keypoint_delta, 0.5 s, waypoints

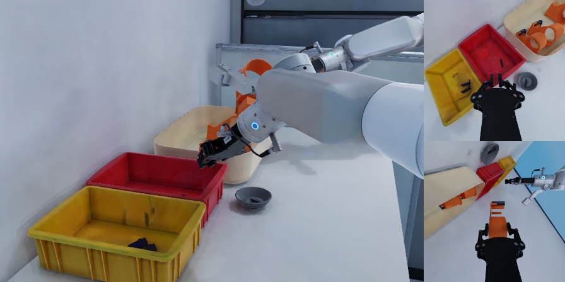R 142 236 1018, -83 18 -53, 32 -62 -71, 53. L -7 324 771, -52 66 54, 79 13 60, 13. Camera 453, 0 35 94, 100 0 0

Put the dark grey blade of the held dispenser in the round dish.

R500500500513475471487526529 L592451594529499516529494537
